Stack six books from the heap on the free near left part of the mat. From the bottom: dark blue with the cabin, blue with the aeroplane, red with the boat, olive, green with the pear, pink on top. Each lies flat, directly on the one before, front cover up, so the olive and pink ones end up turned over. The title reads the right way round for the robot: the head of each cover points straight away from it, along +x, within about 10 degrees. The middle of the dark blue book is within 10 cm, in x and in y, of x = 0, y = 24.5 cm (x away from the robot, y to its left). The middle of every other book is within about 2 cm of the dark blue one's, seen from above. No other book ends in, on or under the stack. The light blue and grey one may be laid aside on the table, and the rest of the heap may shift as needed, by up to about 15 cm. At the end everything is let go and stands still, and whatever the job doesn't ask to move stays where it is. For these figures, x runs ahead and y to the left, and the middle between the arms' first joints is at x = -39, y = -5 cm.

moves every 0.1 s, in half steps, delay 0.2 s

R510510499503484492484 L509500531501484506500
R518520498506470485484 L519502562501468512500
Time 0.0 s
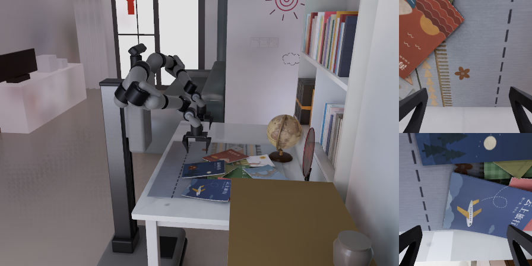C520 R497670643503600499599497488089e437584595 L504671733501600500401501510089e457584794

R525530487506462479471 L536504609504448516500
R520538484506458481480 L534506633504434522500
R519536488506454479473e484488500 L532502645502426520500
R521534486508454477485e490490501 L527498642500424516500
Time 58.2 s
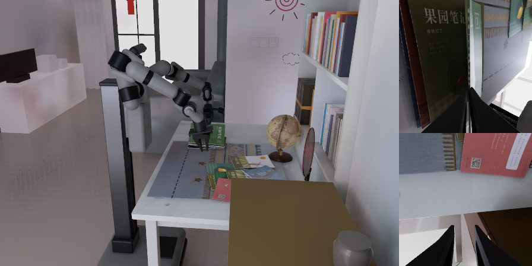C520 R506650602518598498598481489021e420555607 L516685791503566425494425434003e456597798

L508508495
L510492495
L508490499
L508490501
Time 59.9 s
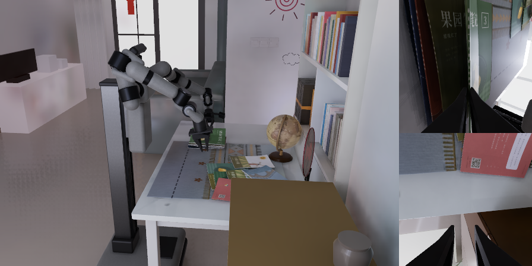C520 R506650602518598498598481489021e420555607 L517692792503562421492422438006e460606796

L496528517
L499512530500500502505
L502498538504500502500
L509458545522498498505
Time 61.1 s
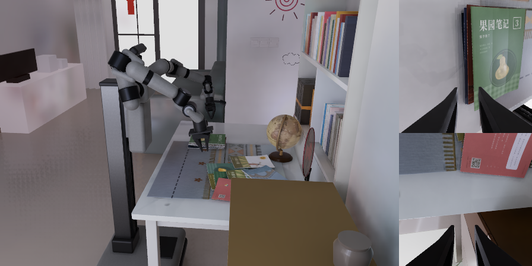C520 R506650602518598498598481489021e420555607 L521680811508585447488448415022e456592798

L490510499
L492508499
L496504498
L496502500
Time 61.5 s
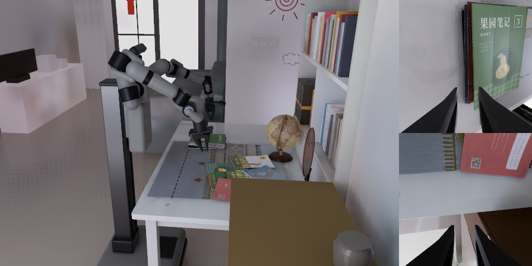C520 R506650602518598498598481489021e420555607 L520681811507585447489448415022e456592798

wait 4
R510508519493486509500
R520518538488470515500
R535534567481450526500
R545538580477440531500
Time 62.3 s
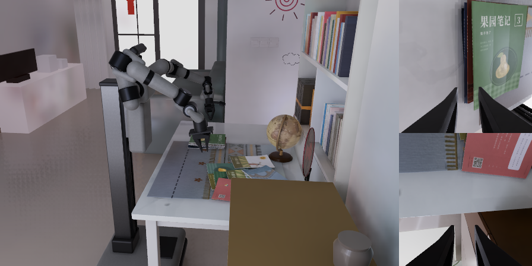C520 R506652605513599495599486498021e425555608 L519682811507584447489448415022e456593798

R548544589473434533500e616518532
R546546594473432533500e615528540
R544552594471434531500
R544554596469434529500
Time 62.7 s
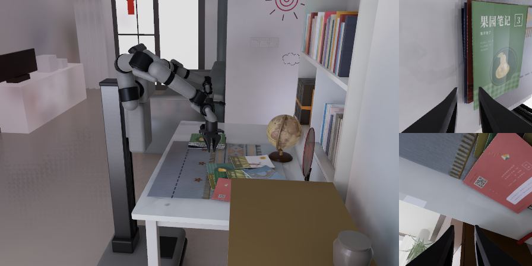C520 R515658619499598482593507535021e443557614 L519682811507584447489448416022e456593798

R545556604467434528500
R550554607464434524500
R548556606462434520500
R543560604460436518500
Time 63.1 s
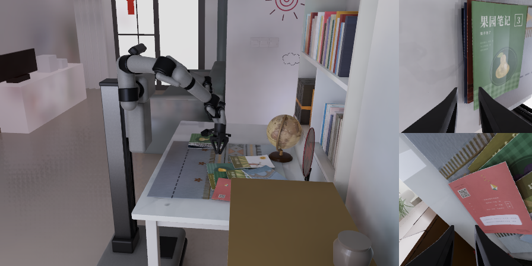C520 R525670638494589455562539569021e466566630 L519682811507584447489448416022e456593798

R536562593459442514500
R531564585461446510500
R514572537463460510500
R502578498467474510500
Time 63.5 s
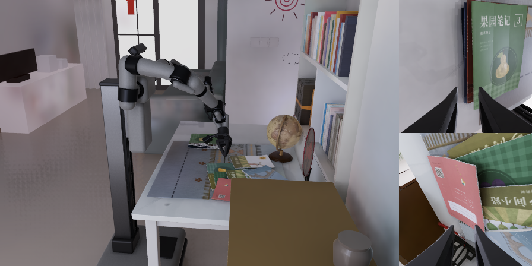C520 R533680654507575434532561573021e478578646 L519682811507584447489448416022e456593798

R495570468475486509500
R494558460481494506500
R496530478488498503500
R500508498
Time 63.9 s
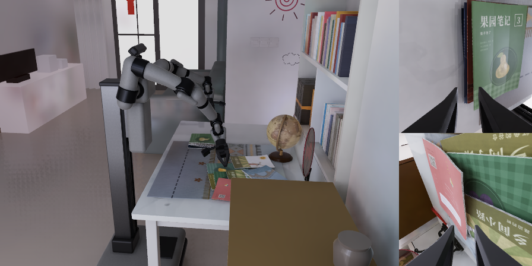C520 R533695651514560421516577562021e482593656 L519682811507584447489448416022e456593798

R503498506
R502496504
R504496500
R504496500
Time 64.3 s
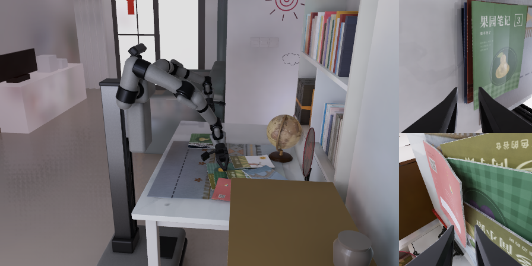C520 R532697651514559420515578560021e482596656 L519682811507584447489448416022e456593798

R504496500
hold
hold
R510506483
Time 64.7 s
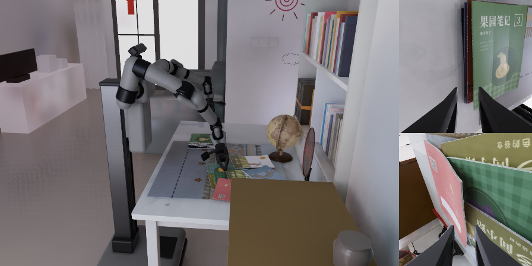C520 R532697651514558420515579560021e482596656 L519682811507584447489448416022e456593798

R518514466500498498500
R512522463
R497530470
R493526473
R491524475
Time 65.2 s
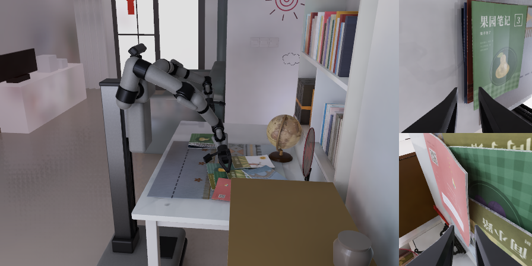C520 R536698646517557420516579559021e482598656 L519682811507584447489448416022e456593798

R491522477e497514474
R491524477e497516474
R487524475
R486522479
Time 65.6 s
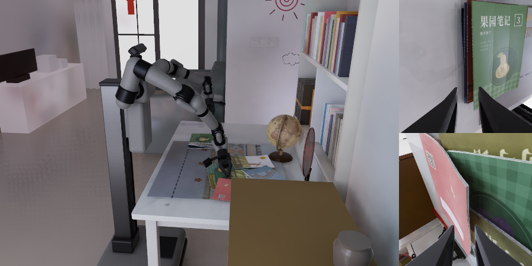C520 R536701641517557420516579560021e481600653 L519682811507584447489448416022e456593798

R490516481
R492510479
R492508479
R492506481
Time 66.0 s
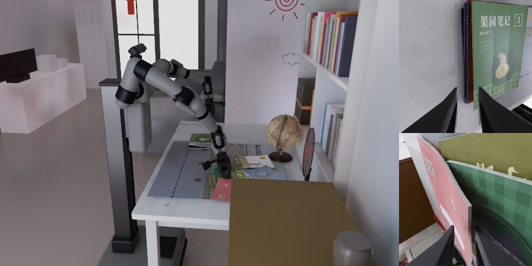C520 R534704638516557419515579559021e481602651 L519682811507584447489448416022e456593798

R497504488504500498478
R499502494502500498478e498500484
R502500498502500498491
R498504498502502500493
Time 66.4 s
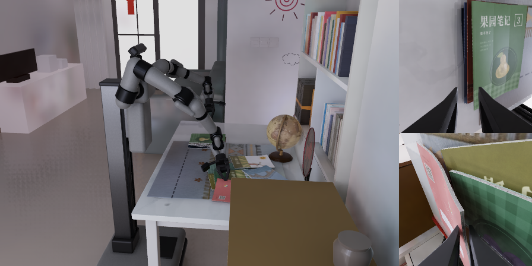C520 R533705635516557420515579560008e481601649 L519682811507584447489448416022e456593798

R494506503502500502494
R494506503502500502494
R494506503
R494506503
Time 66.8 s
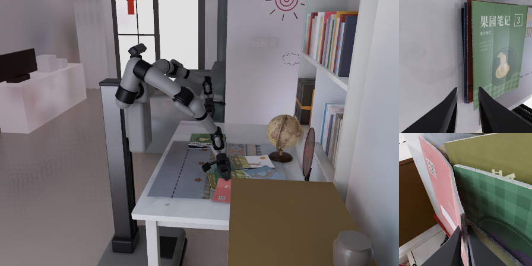C520 R534704634517557420516579559006e481601647 L519682811507584447489448416022e456593798

R494506503
R496504502
R496504500
R496504502
R496504502
hold
R498502502
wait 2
R498480498
R498458496
R500424484
R509396467
R520376476497502492495
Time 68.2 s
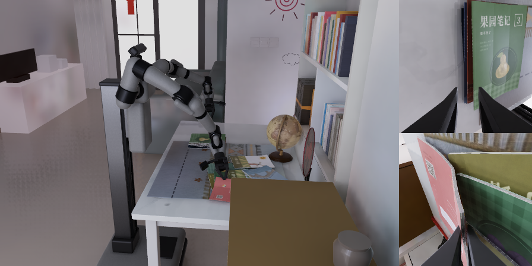C520 R531702635516560421513578562006e480597645 L519682811507584447489448416022e456593798

R524372497499500492500
R528372537503498492500
R533368565507498491500
R534376589513496489496
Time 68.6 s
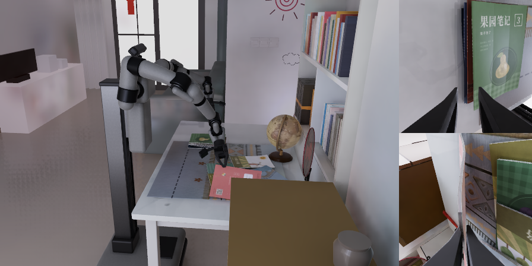C520 R530683636516562423513576564004e478581641 L519682811507584447489448416022e456593798

R529388598515494486496
R519410607521494488496
R516424613523494488496
R511444624529496487496
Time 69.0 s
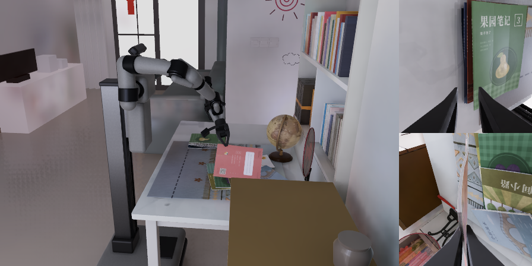C520 R534663659522573435514564576004e474568645 L519682811507584447489448416022e456593798

R506458630533496486496
R499472639535496488496
R495476639535496488496
R491484638537496490496
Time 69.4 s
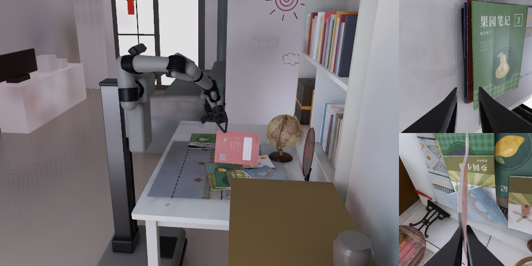C520 R533656686528584454515543589004e474564648 L519682811507584447489448416022e456593798

R483490639537496492496
R476496637537498492496
R474494637539498492496
R469494638542498494496
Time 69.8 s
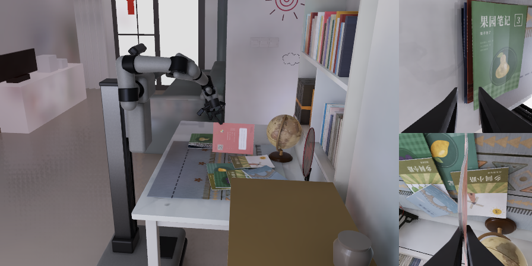C520 R530655710533591476515521597004e476566652 L519682811507584447489448416022e456593798

R467494638540498494496
R460494637539498492496
R454492638543498491496
R450492636545498491496
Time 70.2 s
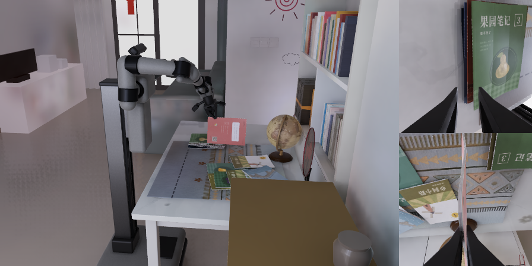C520 R522655738535594503515491599004e479572657 L519682811507584447489448416022e456593798

R448492634545498491496
R437500623543496491496
R426510617543494491496
R424536581537494492496
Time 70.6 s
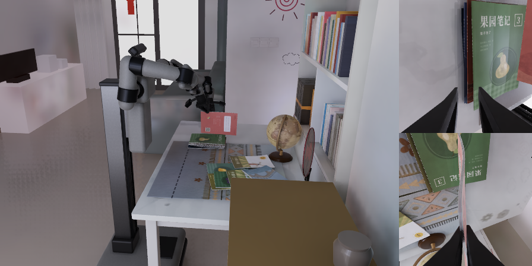C520 R512654764539586532514460590004e482581664 L519682811507584447489448416022e456593798

R427552554533496490496
R452564501525498491496
R476564462521498494496
R499560438519502494496
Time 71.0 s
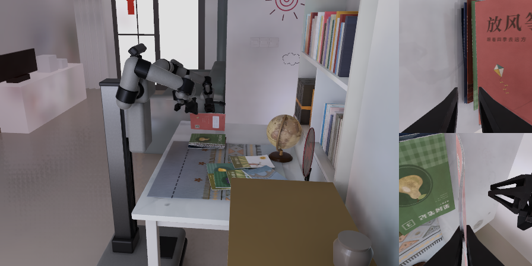C520 R495664778540574554509438578004e482595670 L519682811507584447489448416022e456593798

R508562429517504494496
R512562438515502494496
R513566448513502495496
R514562460512502495496
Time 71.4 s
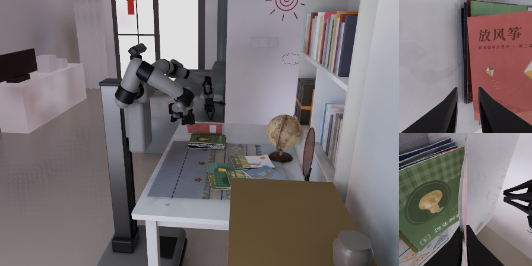C520 R491677767541563566507426567004e481608661 L519682811507584447489448416022e456593798

R512560463510502495496
R513536474504500496496
R512516485
R511504493
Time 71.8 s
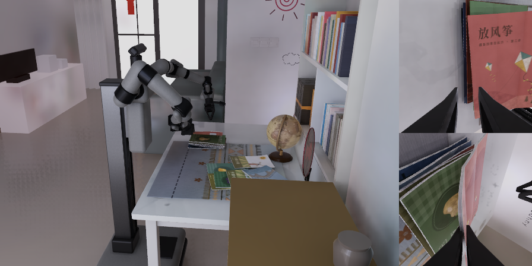C520 R491688762542557570508420560004e479616656 L519682811507584447489448416022e456593798

R512502495
R513502495
R512502495
R512500495
